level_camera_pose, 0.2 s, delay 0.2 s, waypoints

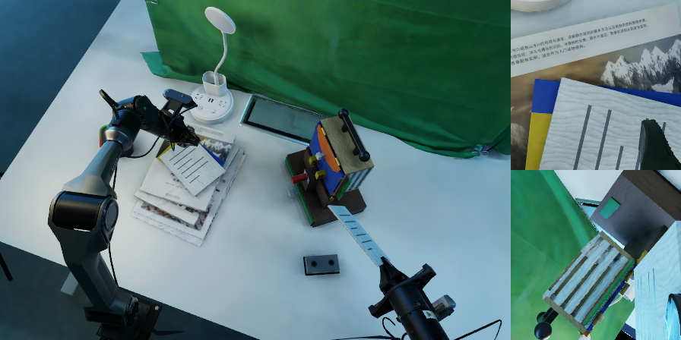R 269 820 162, -16 53 83, -66 57 -49, 4. L -166 891 502, 41 89 20, 80 -25 -55, 21. Camera 1020, 0 91 42, 100 0 0
R567705290484553583434557451004 L459723375541589520580475445021

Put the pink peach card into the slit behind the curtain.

R570706292480553582419538455000 L455726378540590519576479438020
